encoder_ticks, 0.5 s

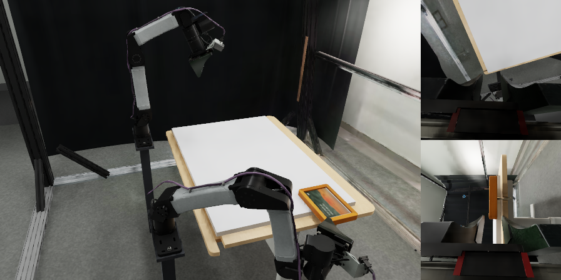R joints -36 154 78 76 -70 90, 484 -448 13, 83 56 0, 0 0 -100, 43. L joints -1 88 111 -89 8 18, 278 295 297, 39 -14 -91, -36 -93 -1, 44. Camera -74 -1043 731, 25 83 -49, 96 -29 0
1643,3795,2930,2915,1256,3074,43,2041,3047,3306,1030,2135,2258,44

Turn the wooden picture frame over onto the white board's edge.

1604,3812,2965,2900,1199,3079,43,2041,3047,3306,1030,2135,2258,44
